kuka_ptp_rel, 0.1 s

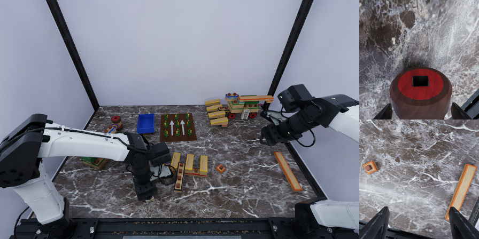R joints 19 64 64 -66 1 1, 241 -328 200, 40 11 -91, 27 -96 0, 63. L joints -66 99 63 -56 -1 2, 125 139 48, 0 2 -100, -91 -41 0, 65. Camera -179 3 660, 76 1 -65, 0 -100 -1

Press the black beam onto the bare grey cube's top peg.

R: GRIP(64.0)
L: PTP_REL {A1 0.00, A2 -0.77, A3 2.12, A4 -2.85, A5 -0.02, A6 -0.05}
L: GRIP(65.8)
